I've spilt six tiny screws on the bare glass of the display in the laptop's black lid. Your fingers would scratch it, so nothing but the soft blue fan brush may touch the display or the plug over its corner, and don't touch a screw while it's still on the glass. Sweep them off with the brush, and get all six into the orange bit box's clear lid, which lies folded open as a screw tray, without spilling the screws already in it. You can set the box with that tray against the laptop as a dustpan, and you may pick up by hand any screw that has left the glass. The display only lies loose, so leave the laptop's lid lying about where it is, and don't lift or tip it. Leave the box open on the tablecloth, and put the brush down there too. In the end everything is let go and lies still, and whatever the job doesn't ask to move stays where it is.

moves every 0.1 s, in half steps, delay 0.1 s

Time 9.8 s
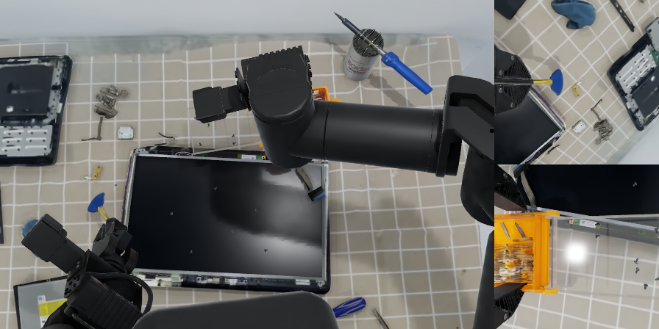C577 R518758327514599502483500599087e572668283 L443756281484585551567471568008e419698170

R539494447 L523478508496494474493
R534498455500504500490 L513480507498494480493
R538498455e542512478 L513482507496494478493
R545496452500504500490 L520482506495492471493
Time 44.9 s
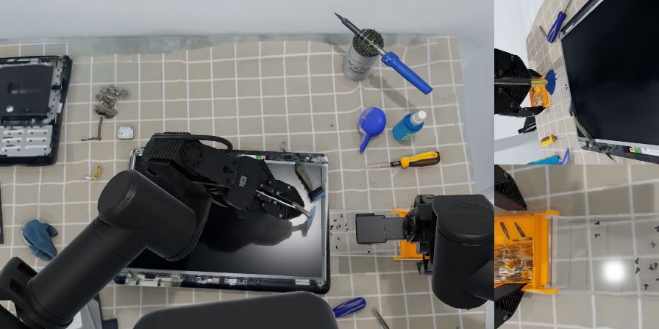C577 R579780279513599500500500600093e620667238 L519744286569570483530494595008e420708234

R508502497500502498510 L436488502530510527493
R504502498 L436490498530510527493
L438490496528512527493
R504482500 L438494496528512527493e443454525
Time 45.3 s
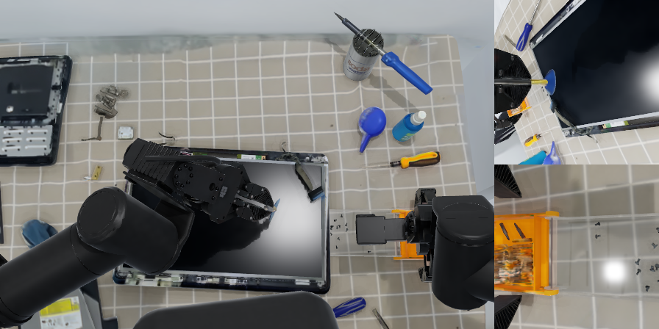C577 R580780279514599500500500600108e620667238 L506741287554584495538481591008e408701239

R504466500 L438494498528510525493e441448527
R502444504 L434498498528510527493
R504430504 L436500496528510527493
R512426501 L436504492526510526493
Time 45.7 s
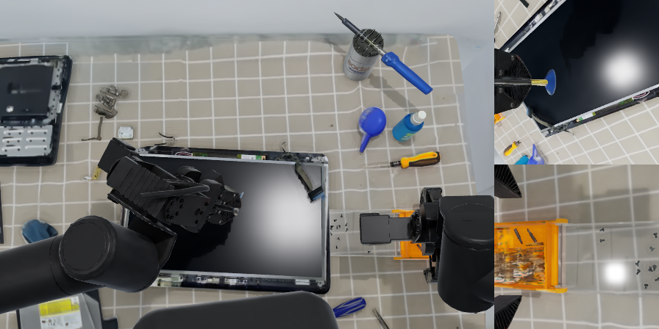C577 R580773278514599499500501600108e622663237 L493741287537592509548472583008e398693242

R522428498 L434508492526510526493e460460502
R535434491 L436512492526510526493e462462500
R539438488 L436512492526512526493
R539450488 L439516488523512528493
